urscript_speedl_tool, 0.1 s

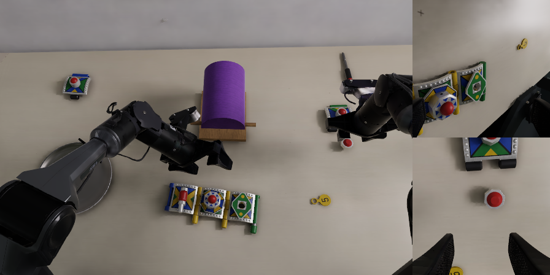R 333 759 358, 1 100 7, 100 0 -4, 51. L -11 736 276, 64 75 -15, 74 -66 -14, 98. Camera 872, -2 90 43, 100 3 0

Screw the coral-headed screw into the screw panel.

speedl(in_tool([0.036, 0.018, 0.032, 0.04, -0.09, 0.08]), a=5) # right
rq_move(126) # right
speedl(in_tool([0.000, 0.000, 0.000, 0.00, 0.00, 0.00]), a=5) # left
rq_move(0) # left
